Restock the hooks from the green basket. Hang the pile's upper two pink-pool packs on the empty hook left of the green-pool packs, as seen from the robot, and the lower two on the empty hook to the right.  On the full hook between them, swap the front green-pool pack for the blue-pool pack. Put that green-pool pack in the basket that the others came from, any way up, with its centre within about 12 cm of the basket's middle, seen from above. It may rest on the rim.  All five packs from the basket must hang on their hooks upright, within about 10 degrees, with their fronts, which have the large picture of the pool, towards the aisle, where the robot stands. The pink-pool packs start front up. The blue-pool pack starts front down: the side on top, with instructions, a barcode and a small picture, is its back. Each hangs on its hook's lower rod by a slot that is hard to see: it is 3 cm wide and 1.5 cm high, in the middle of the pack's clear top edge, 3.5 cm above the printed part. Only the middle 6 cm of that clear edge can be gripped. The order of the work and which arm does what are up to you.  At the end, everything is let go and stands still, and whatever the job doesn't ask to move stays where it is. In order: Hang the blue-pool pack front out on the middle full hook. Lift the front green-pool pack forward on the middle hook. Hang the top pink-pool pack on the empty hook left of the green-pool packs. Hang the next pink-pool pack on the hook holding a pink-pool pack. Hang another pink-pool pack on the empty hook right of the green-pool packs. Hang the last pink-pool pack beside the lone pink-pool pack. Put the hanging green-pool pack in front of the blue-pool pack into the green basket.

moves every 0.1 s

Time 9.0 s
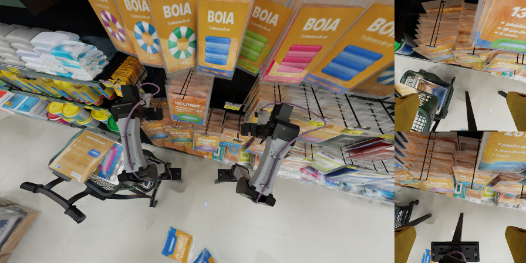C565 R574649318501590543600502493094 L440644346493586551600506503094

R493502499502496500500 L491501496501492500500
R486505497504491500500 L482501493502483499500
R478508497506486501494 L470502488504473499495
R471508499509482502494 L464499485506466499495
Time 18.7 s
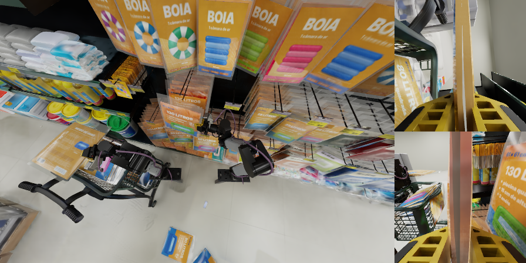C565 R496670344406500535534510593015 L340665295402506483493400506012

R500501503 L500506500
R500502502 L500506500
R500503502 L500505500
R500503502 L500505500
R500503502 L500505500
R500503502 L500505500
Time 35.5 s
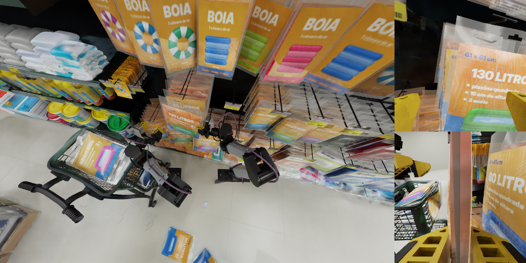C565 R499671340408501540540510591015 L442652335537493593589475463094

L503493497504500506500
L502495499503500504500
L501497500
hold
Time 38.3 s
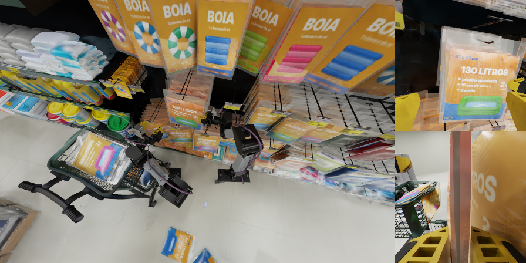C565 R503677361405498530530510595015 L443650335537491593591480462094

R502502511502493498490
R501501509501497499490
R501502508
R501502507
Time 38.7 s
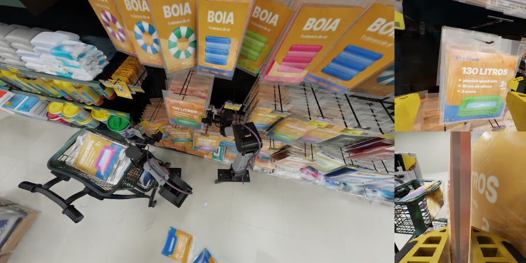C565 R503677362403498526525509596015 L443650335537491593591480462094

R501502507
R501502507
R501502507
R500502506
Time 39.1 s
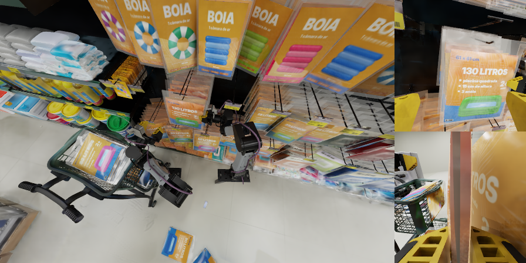C565 R503677362403498524524509597015 L443650335537491593591480462094

R500502506
R500502505
R500502505
R500502505
R499501501500502499515 L482503501498494498500
R498501497500502499515 L464506503495487495500
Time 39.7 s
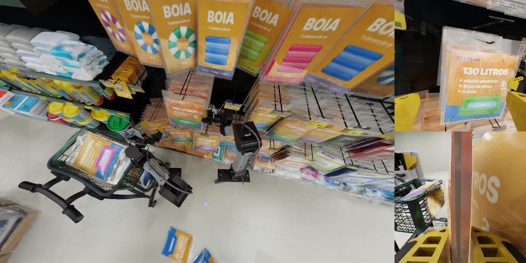C565 R503676362403498524524507597022 L440650335534492594592480465094

R507501494499502499515 L443509503492480492500
R517503491497502499500 L433512503491477489500
R528504485495501499500 L423515500489474487500
R537505481494500498500 L417520497488473485500
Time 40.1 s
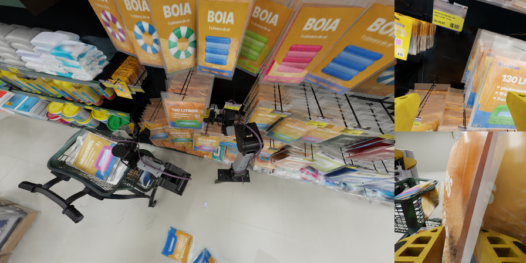C565 R507675364404497528528502596031 L422651336512497599595471488094

R532506464493499498500 L414521492487472485500
R521506445492496498500 L414524488486472486500
R501493425490494500510 L415527483485472486500
R488479417490493502510 L415528480483473486500
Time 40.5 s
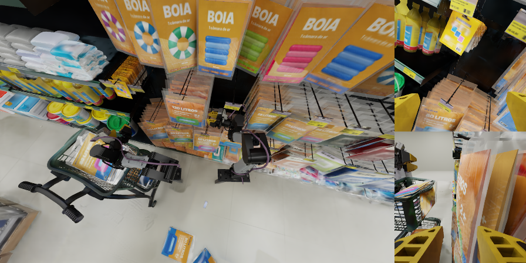C565 R517669352406496534534496594038 L388656333477512597586456526094

R477461426487491505512 L417529475482474487500
R473453440482491507507 L418530472480475486500
R475452458474492508511 L420533468479476486500
R477451470470493507508 L422534466478477485500
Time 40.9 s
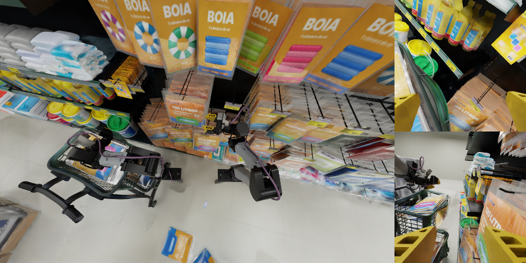C565 R508644332404486525526491596052 L358662326455533583569454556094

R481448475469494507511 L425534462478479486500
R483448477468495506507 L428535460477479485500
R487451478467496506510 L434534459478481486500
R488452479468497506507 L439533459479482486500
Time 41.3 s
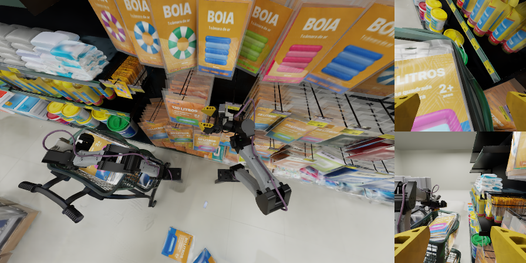C565 R503615322405476521521501598065 L332668315443554562550462578094

R491455480468497506510 L448532462481484488500
R492458482469498505507 L455531464483485489500
R493465486470498504511 L469528472486489490500
R493470488472498503507 L478524479489492491500
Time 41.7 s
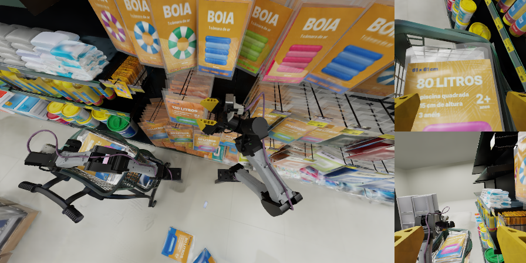C565 R502592313408468521518512598077 L317673306440566545536472589094

R493481492473498501510 L491519486493495493500
R492489495474497499507 L499515492496498495500
R491506502477497497500 L503513496499499496500
R490521509480497494500 L502511497500500497500
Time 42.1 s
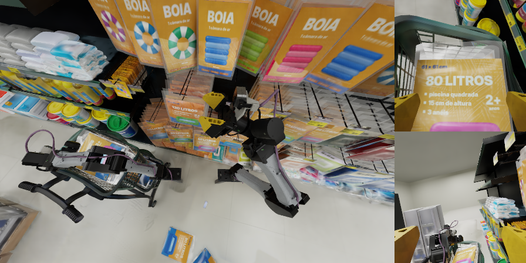C565 R504575304411460523516520597087 L314676303440570538531476592094

R487532515481497492500 L502510498
R487533513483496492500 L502510499
R489530510485496493500 L502510499
R490527506487496494500 L502509500
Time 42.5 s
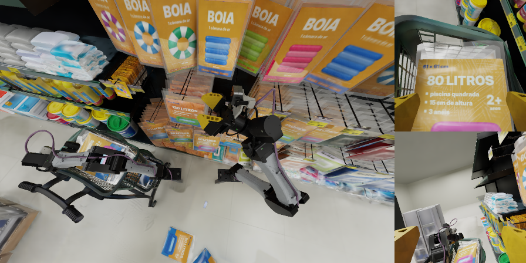C565 R502578307410464526517528595087 L314676303440570538530476592094

R491525505489496494500 L502509501
R493520503492497495500 L502508501
R495513501495498497500 L502505502
R497505498 L501501502
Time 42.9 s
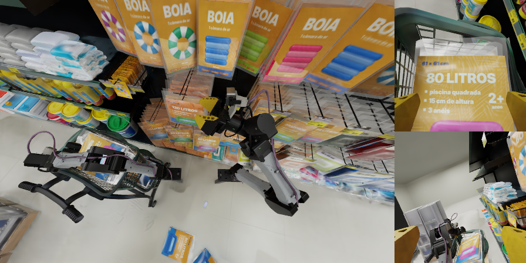C565 R500584309408471528516536592087 L314678303442572538530475592094

R498501498 L501498501
L500498501
R501498499
R501498498
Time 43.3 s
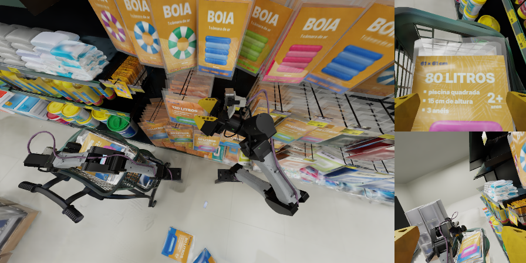C565 R500584308408472527516537592087 L314678303442571539530475592094

R501498499
hold
hold
R501498500
R501498500
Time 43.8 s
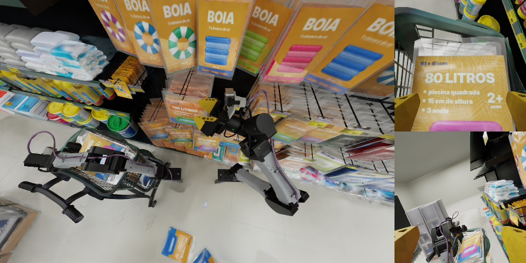C565 R500584308408471527515536592087 L314678303442571539530475592094

hold
hold
hold
hold
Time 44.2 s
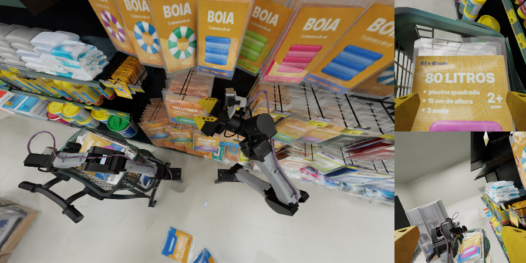C565 R500584308408471526515536592087 L314678303442572539530475592094

hold
L489506506500500500486
L479514513499501500486
L466523521499501500479
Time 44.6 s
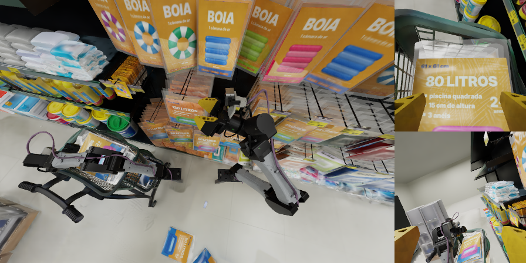C565 R500584308408471526515536592087 L311681304442572539531475592078

L459530525499500500487
L455532531499500500480
L451531531499499501487
L455531526499498501477
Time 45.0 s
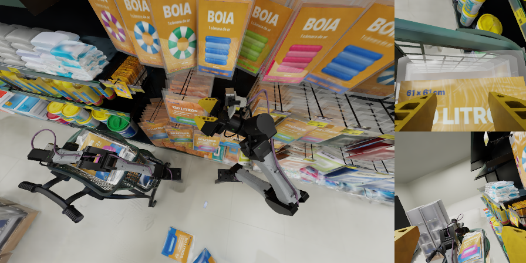C565 R500584308408471526515536592087 L296692313443572540534475591052

L462534522499498500484
L475536516499497499479
L483536513499497498487
L493532510499497498489
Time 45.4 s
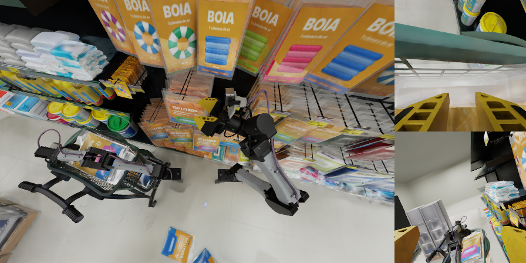C565 R500584308408471526515536592087 L289705318445573540533475591027

L494525510500498501495
L497518508500498502495
L500518507500498503500
L506514502
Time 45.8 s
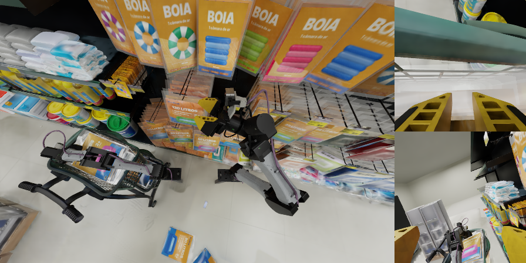C565 R500584308408471526515536592087 L287709320442571540533476591021

L515514498
L524514493499498497500
L532514489499498495500
L539515485498498492500
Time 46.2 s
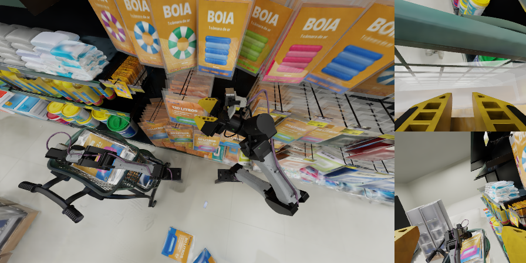C565 R500584308408471526515536592087 L290709319438567541534477591021

L541516485498499492500
L533517490498500491500
L525517494498500491500
L519518498499500491500
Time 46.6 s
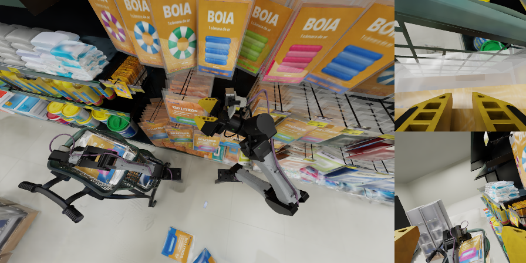C565 R500584308408471526515536592087 L296708315437567540534478591021

L519519498499500490500
L519518498499500490500
L519519498499500490500
L517517498499500490500
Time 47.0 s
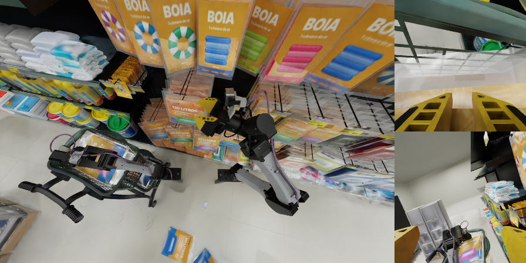C565 R500584308408471526515536592087 L296708315437566540534478591021

L516517499499500490500
L515517499499500491500
L514517499499500491500
L514517500499500491500
L514517500499500491500
L514517500499500491500
L509502497499500491500
L505487495499500491500
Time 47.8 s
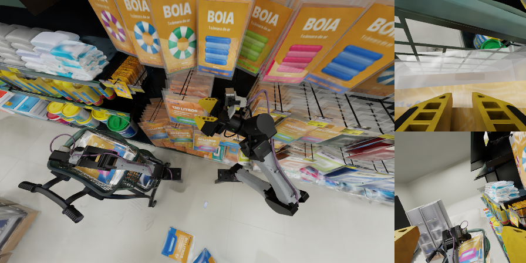C565 R500584308408471526515536592087 L297708315439568540533477591021

L505472493500498490500
L502460493501496492500
L511446492505487492509
L521434491508477490509
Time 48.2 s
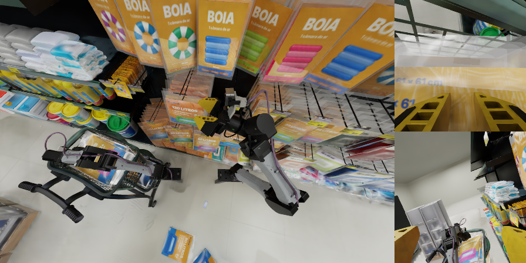C565 R500584308408471526515536592087 L302706313450578538527473592024

L533431490510470487513
L536430489512466487508
L536442488513463487513
L538458489514463485509
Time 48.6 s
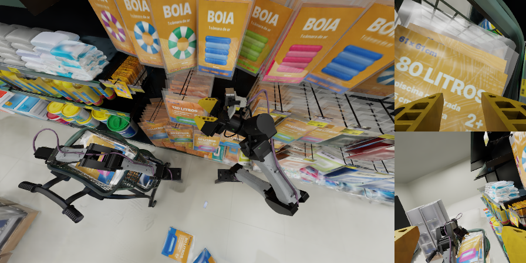C565 R500584308408471526515536592087 L318689308457585530488461591043

L538471490514462483512
L536476491514462484508
L535477491513462485513
L534477491512462485509
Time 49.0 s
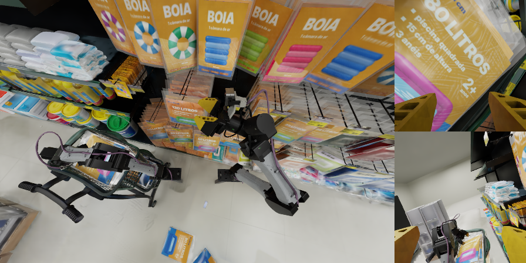C565 R500584308408471526515536592087 L334687305470591527448460576059

L533477491512463486512
L533480490511463486508
L534484490511463486513
L533485490510464486509
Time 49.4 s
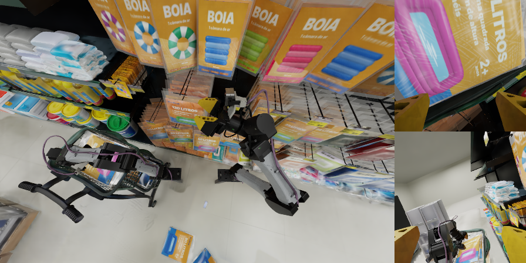C565 R500584308408471526515536592087 L348686302481594527419469550074

L529485491509466488512
L526485491508468490508
L520485492507471492512
L516486493506474494509
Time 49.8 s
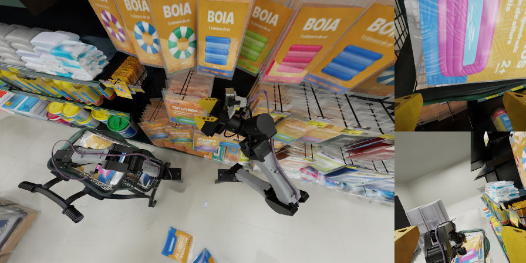C565 R500584308408471526515536592087 L359686300489595528405481526087

L505486496505482499505
L497487498503488502500
L491487499502493505500
L489487499501495506500
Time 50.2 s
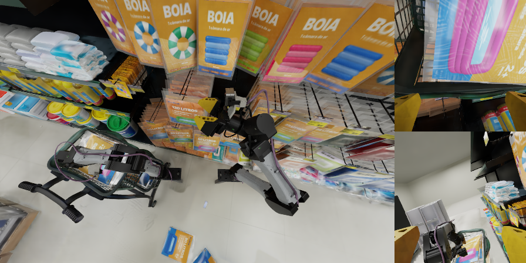C565 R500584308408471526515536592087 L363685299491595530402487513092

L489487499501497507500
L489487499501497507500
L489488499500498507500
L490490500500499506500
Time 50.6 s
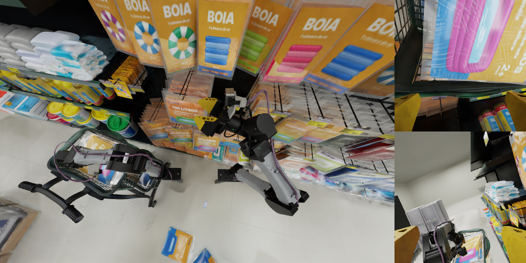C565 R500584308408471526515536592087 L362684298489595530402485510092

L491493500500499504500
L493495500500500503500
L495496500
L497498499
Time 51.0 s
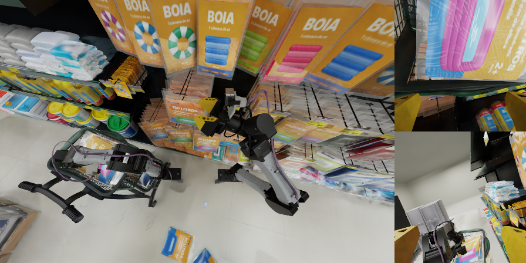C565 R500584308408471526515536592087 L360682299485594531402482510092

hold
hold
hold
L501502500
hold
L501502500
L501502500
hold
L501502500
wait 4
L502511500499501499500
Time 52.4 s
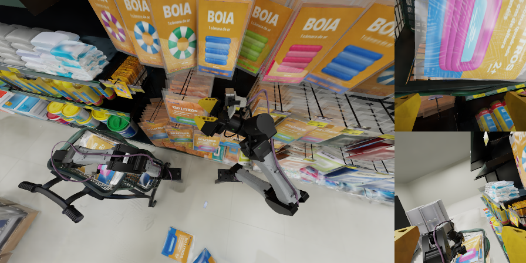C565 R500584308408471526515536592087 L360682298485594531402481510092

L502521499
L503534499498502497500
L503541499498503497500
L501543500498503498500
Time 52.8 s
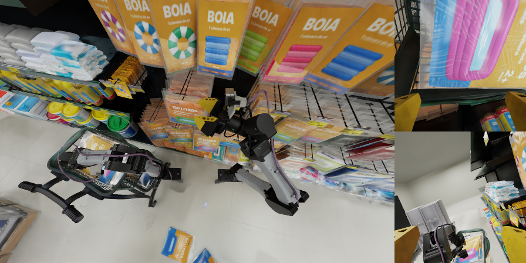C565 R500584308408471526515536592087 L362689298488595530402484512092

L501544501498503499500
L501540504
L500537507499502500500
L498532508500500504500
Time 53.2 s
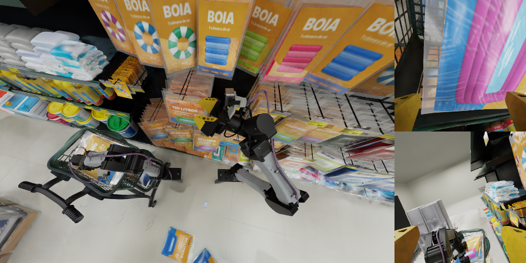C565 R500584308408471526515536592087 L363703298491596528402487514092

L497530510501499507500
L495524510503496512500
L489517511504494517500
L486507511505493523491
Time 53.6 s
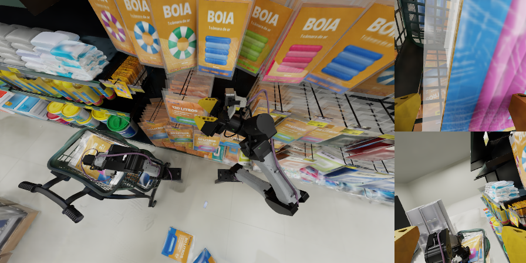C565 R500584308408471526515536592087 L365712300483594529403479512090

L484500511506492527491
L486500511506492528485
L490500511507492527490
L492499511506494523482
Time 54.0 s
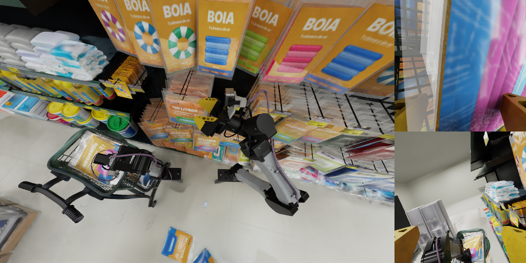C565 R500584308408471526515536592087 L362713301460587529410456504075

L495498510506495518484
L497498509505498510482
L502500508504499505482
L502500508503500502482
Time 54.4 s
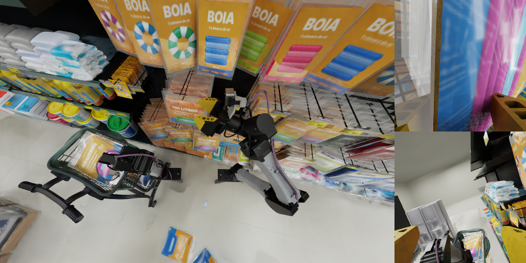C565 R500584308408471526515536592087 L359712302445578529418442500054

L506503507503501499486
L511508506503501495491
L513510506503502494493
L512510506503501494493
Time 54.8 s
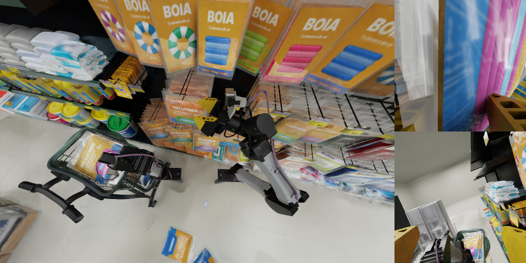C565 R500584308408471526515536592087 L358710302441575529421439499047

L512509506503501494494
L511505506503501494490
L511502506502501494490
L511495506502499497490
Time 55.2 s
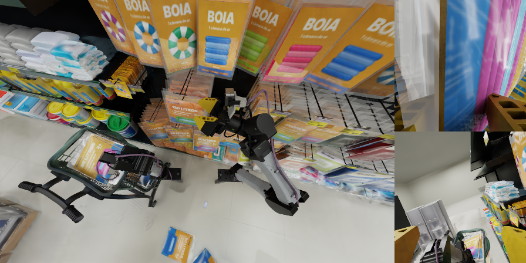C565 R500584308408471526515536592087 L358709303440575529421438497045

L512489506502498499490
L510485507503496504490
L507483506503494509482
L501481505502492512482
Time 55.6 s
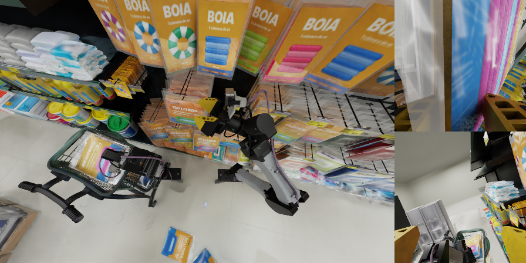C565 R500584308408471526515536592087 L360703306434569530426433493037

L493475504503490515482
L489470503502490514482
L487465501502490513482
L486456498502489514482
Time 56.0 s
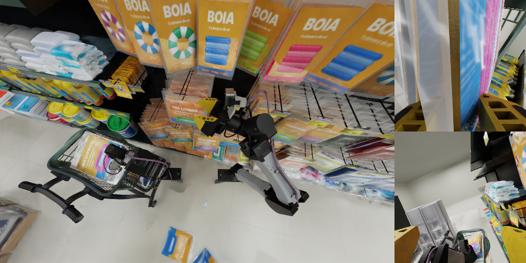C565 R500584308408471526515536592087 L360697308426561527434426488028

L484449497502488515482
L485443496502488515483
L486440495501488515484
L491436492501488516486
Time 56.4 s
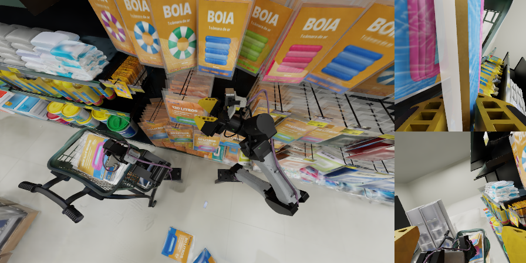C565 R500584308408471526515536592087 L359685310418553522443420482020

L495431489500488518486
L499427487501489523487
L499422486501488527488
L496417485503487534492
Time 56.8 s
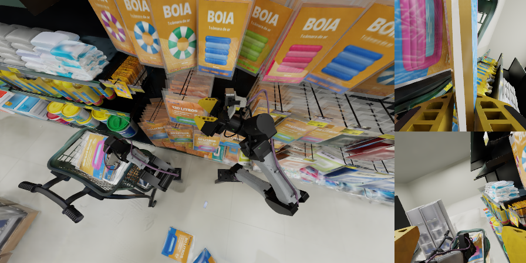C565 R500584308408471526515536592087 L363678309416550519447417482017

L493412483504486540492
L491408482505485543493
L489398481507484547490
L488389482509484548490
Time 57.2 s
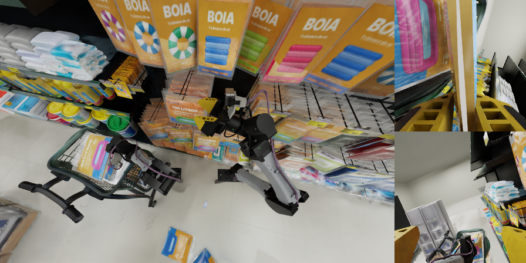C565 R500584308408471526515536592087 L365676309410542515456411485017

L490386481511485549490
L491394481512486543490
L493404480512487538490
L495413481512488533490
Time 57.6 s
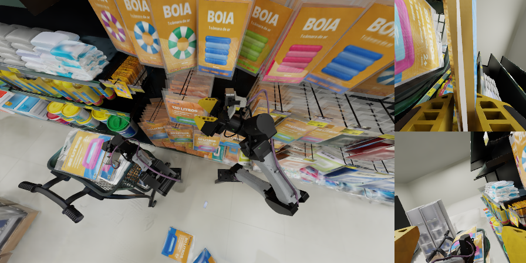C565 R500584308408471526515536592087 L364669309405528513470406483017

L496418482511489530490
L497422483511490528490
L497422483511490528490
L497425485511491527490
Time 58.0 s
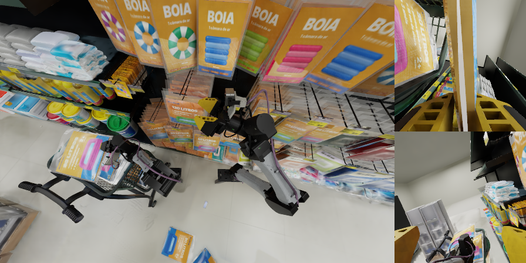C565 R500584308408471526515536592087 L364665307403523509476404483017

L497431488511493525490
L497440493511495522490
L498450497511498519490
L499461499510499515490
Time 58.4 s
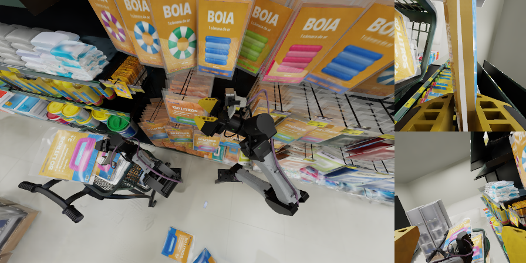C565 R500584308408471526515536592087 L363656305401513504487403480017

L500471501509501512490
L500478501507502509490
L500483502506502507490
L500487502505502506490
